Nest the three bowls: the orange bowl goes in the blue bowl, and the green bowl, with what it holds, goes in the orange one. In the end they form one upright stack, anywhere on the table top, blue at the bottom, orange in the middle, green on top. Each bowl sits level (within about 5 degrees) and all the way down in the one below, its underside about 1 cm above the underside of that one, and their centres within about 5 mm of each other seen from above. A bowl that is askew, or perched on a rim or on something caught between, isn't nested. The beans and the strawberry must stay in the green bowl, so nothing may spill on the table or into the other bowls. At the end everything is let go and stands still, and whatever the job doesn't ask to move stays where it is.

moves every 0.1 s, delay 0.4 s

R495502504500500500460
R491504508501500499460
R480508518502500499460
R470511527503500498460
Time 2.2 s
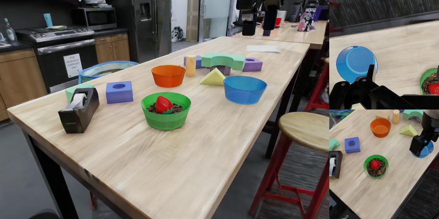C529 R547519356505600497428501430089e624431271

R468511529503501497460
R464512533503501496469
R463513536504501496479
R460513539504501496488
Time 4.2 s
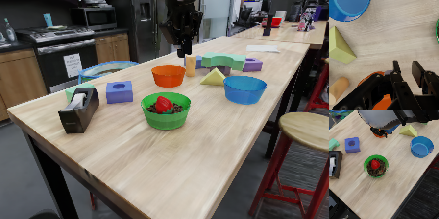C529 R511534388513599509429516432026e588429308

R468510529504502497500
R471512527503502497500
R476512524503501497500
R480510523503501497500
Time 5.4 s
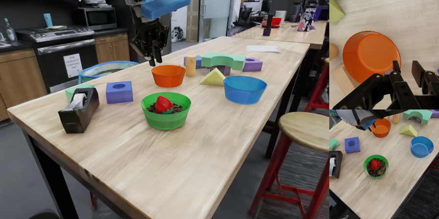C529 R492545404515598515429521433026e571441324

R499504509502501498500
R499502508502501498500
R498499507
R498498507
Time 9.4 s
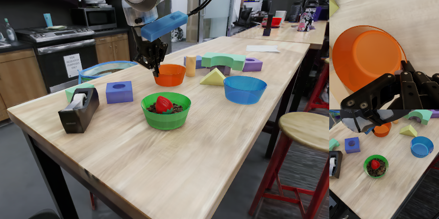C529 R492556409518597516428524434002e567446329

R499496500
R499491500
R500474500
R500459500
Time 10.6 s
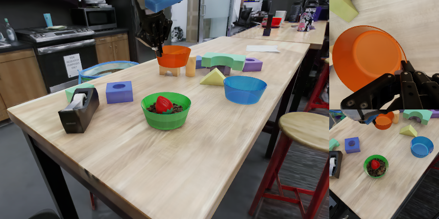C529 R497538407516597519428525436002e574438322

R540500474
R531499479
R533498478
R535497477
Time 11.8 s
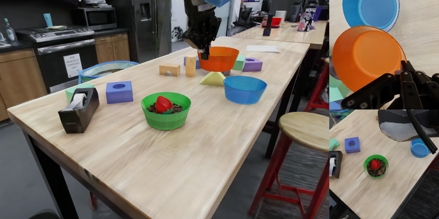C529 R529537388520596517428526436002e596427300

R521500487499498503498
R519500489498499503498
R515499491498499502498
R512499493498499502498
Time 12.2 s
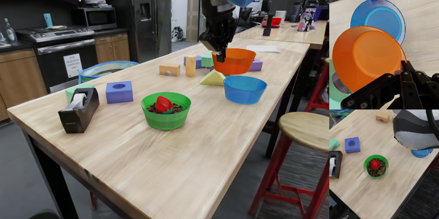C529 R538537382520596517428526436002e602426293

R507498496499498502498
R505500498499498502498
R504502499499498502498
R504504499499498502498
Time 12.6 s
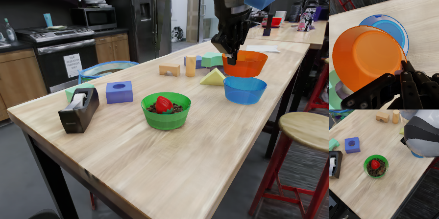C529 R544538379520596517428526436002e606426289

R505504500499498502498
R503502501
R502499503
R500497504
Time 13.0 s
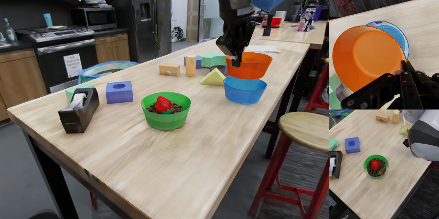C529 R546539377520597517428526436002e608426287

R500497504
R500497504
R500497504
R499497504
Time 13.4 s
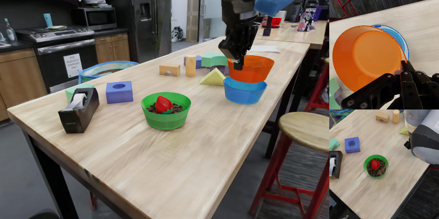C529 R547540376519597517428526436002e609426286

R499498502
R498499501
R497499500
R497499500
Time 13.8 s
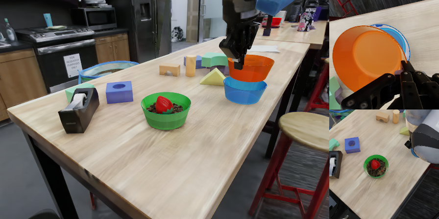C529 R547540377519597517429525435002e609426286

R497499500
R498499500
R498499500
hold
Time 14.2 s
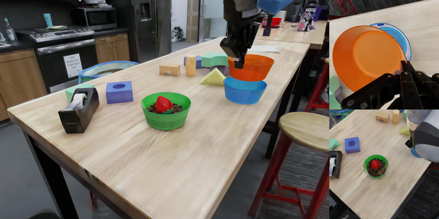C529 R547540377518597517429524434002e609426286

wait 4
R499506499
R499511499
R499520499
R499525500
R499528500
R500524500
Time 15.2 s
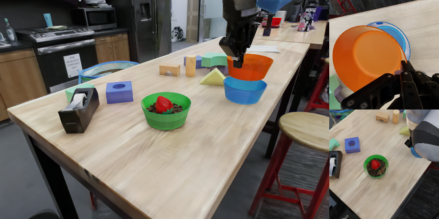C529 R547539377517597517429524434002e609426286

R501520501
R502517501
R503515502502502500498
R503515502502502500498
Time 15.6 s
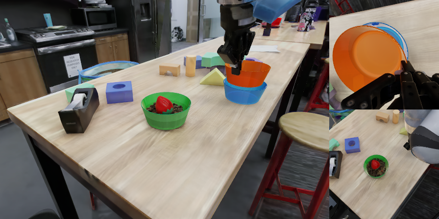C529 R546546376518597515430523433002e607426289

R504514502503502500498
R504515502503502500498
R504513503503502500498
R505510503503502499498
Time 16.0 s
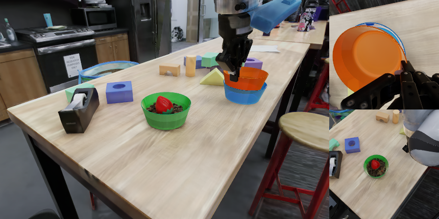C529 R546549376517597514430522432002e605426291

R505507504503502499498
R505506504503502499498
R505504504504502500498
R505504504504502500498
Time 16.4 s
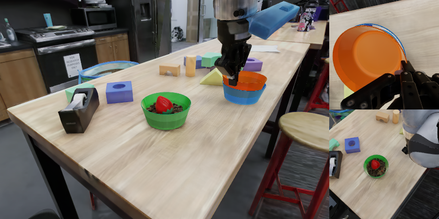C529 R545552376517598513429522433002e604426293

R505504503503501500498
R504503501
R503501501
R501500500
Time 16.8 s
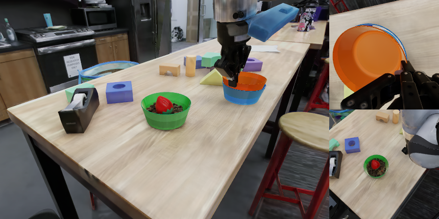C529 R545552376517597515429523434002e603426293

hold
hold
hold
R501500499500500500524
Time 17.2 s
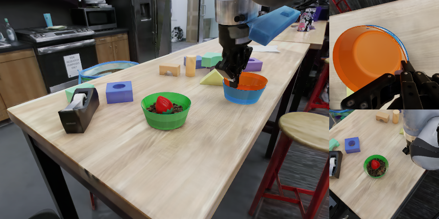C529 R546553377517597516428524434002e603426293

R501500499500500500524
R501500499500500500522
R500500499500500499512
hold
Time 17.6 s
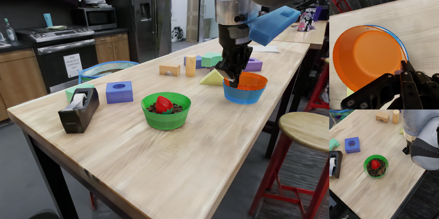C529 R546553377517597516428524434003e603426293

hold
R499498501
R500498501
R500498501
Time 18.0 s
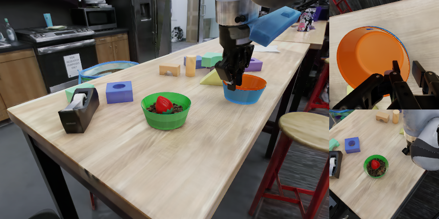C529 R547553376518597516429524434026e603426293

R500498501
R500498501
hold
R499493500
R498487499499500501500
R491474494495502505500
R484462489491505510500
R471466483488505514500
R461473480486504515500
R460485479487503514500
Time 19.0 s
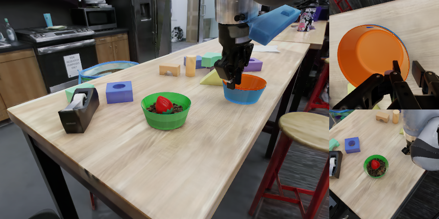C529 R546552377517597517428524435026e604426292

R456495479486503513500
R455501480486503513500
R455505482486502513500
R459508485487502512500
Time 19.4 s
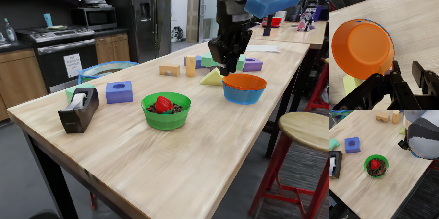C529 R537542374504600508421508440026e607426289

R463510489489501510500
R468511493491501509500
R471510495493501508500
R475509497494500508500
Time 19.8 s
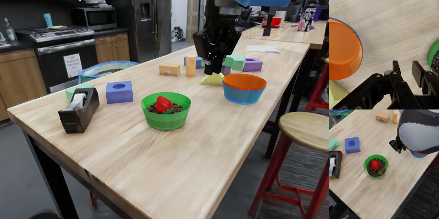C529 R526541368492600497418492444026e606426291

R478508497495500507500
R483507499496499505500
R485508499497499505500
R485509499497499505500
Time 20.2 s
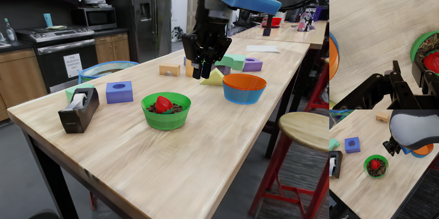C529 R520543365486599491417483447026e604426294

R485511499497499505500
R486512499497499504500
R488510500498499504500
R489508500498499503500
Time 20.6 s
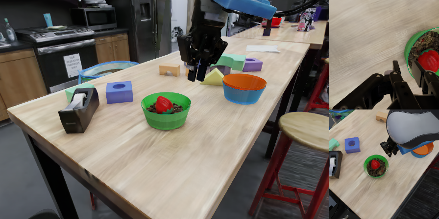C529 R518544365484598489417480448026e603426296

R490506500499499503500
R491504500499499503500
R491504501499499503500
R492504500498499503500
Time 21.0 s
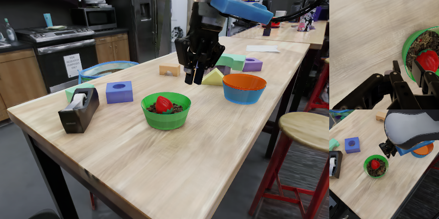C529 R516546364482598488417479449026e601426297

R493504501499499503500
R495503501
R497502501
hold
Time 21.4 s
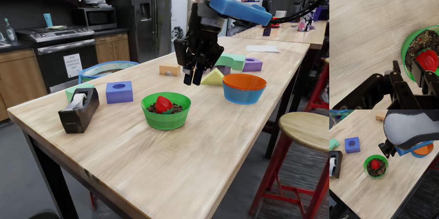C529 R515546364481597488417477448026e601426297

hold
hold
hold
hold
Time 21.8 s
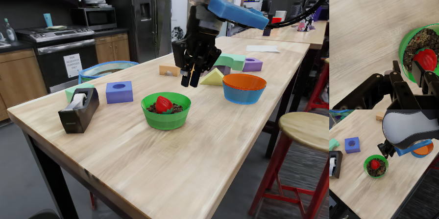C529 R514547364479597487418476448026e600426299

R500503499
R499508499
R497519497
R495529496
R496530495
R497528495
R499518496
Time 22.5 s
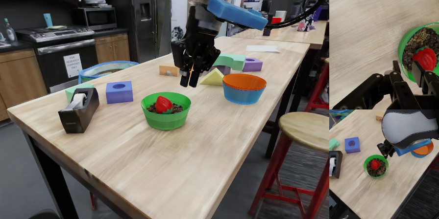C529 R513548365479597487418475448026e599426300

R500509497
R501504497
R501501497
R501500497
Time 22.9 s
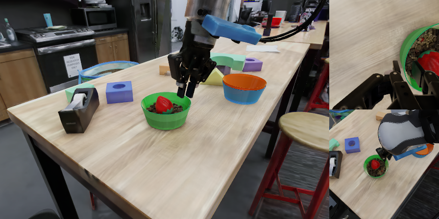C529 R511556364479597487418475448026e595427302

R501501497
R501501497500500500474
R502501497500500500474
R502500498500500500477
R502500499500500500487
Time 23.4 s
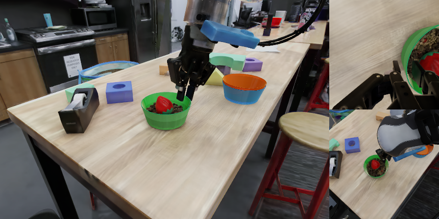C529 R511556364479597487418475448026e594427303

R502499500
R502499500
R502499500
R502499500
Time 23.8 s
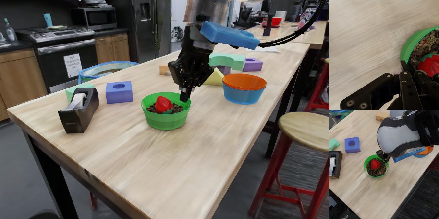C529 R511557363479597487418475448002e594427303

R502499500
R502499500
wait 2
R500494500
R500489500
R500471500
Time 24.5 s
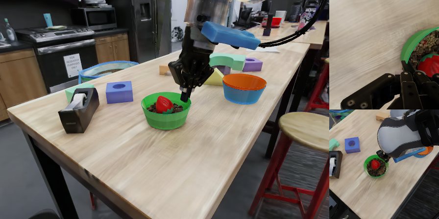C529 R511557363479597487418475448002e594427303

R500456499
R512442504
R523434511
R535448518499501497498
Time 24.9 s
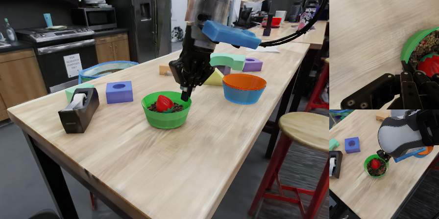C529 R511555364478597488418475448002e596427301

R543465522499501497498
R547482523499501496498
R535493517499500496498
R536498516499499497498
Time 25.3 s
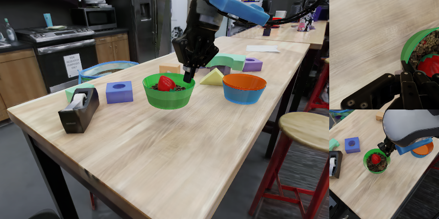C529 R515540365477596487420474447002e603426296

R538499516499499497498
R544499519499499497498
R537498515499499497498
R538497516499499497498
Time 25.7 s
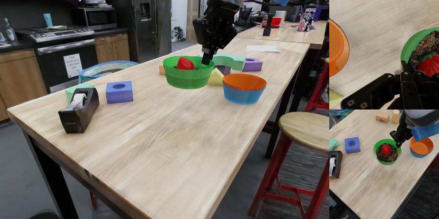C529 R525536371477597488418474448002e608426293

R539497516499498497498
R544497519499498497498
R536497515498499498498
R538496516498499498498
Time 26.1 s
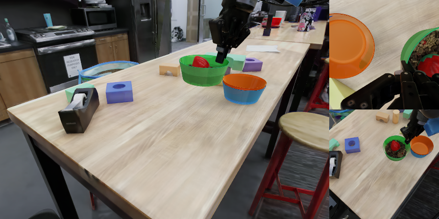C529 R536536378477597488418474449002e610426292

R540496517498499497498
R543496519499499497498
R536495517499499497498
R533496516498499497498
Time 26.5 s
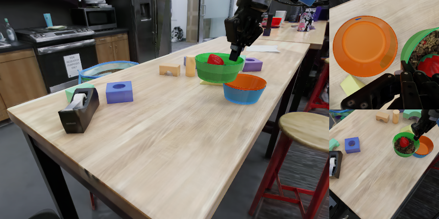C529 R546536382477597488418474448002e611426292

R529496515498498497498
R527497515498498497498
R525498515498498497498
R522499514498499496498
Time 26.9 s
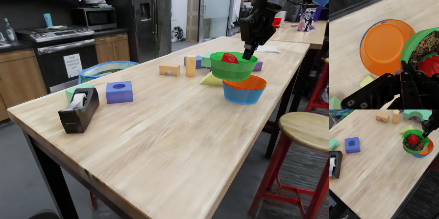C529 R557537387477597489418474449002e613426292

R519500513498499496498
R515500511497499496498
R513502510497499496498
R512503510497499496498
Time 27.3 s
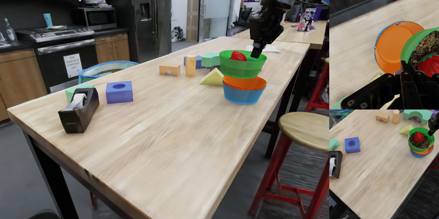C529 R563536390476596489419474448002e613426292

R513505510497498496498
R513506510498498496498
R512504510498499496498
R509502509498499496498
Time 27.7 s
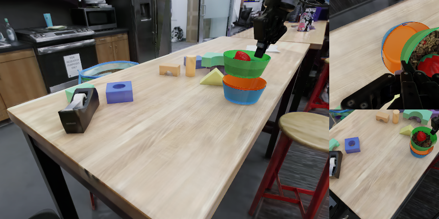C529 R565537391476596489418474448002e613426293

R508501509498499497498
R507500509499499497498
R507500509499499497498
R506499509499500497498
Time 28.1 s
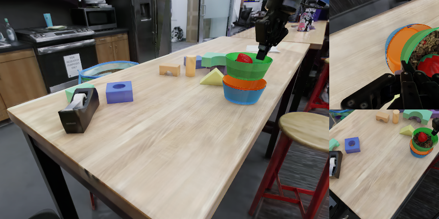C529 R567539391477596488419474448002e613426294

R505500508498499497498
R503500504498499497498
hold
hold
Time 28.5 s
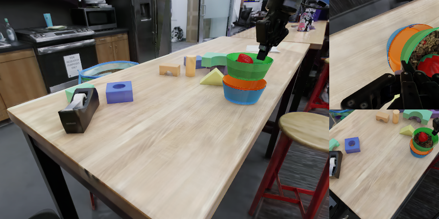C529 R568539393477597488419475448002e612426295

R498499498
R498499498
R498499498
R499499498
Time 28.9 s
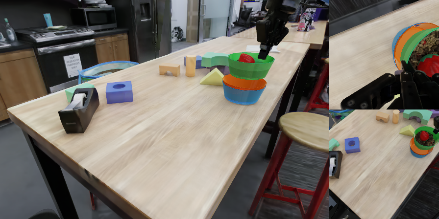C529 R569539394480597487418476448002e611426297

hold
hold
hold
hold
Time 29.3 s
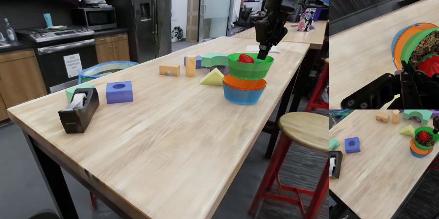C529 R569539394480597486419476447002e611426297

hold
hold
hold
hold
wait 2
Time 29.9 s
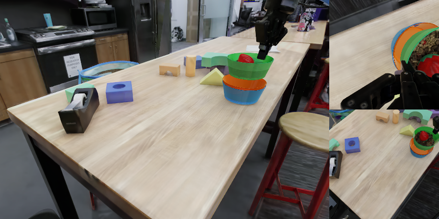C529 R569539394480597486418476448002e611426297

hold
hold
hold
hold
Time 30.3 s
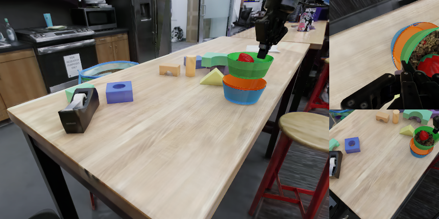C529 R568538394480597487418476448002e611426297

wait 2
R500505501
R499510501
R499518501
R498523503
R497526505
R497523507
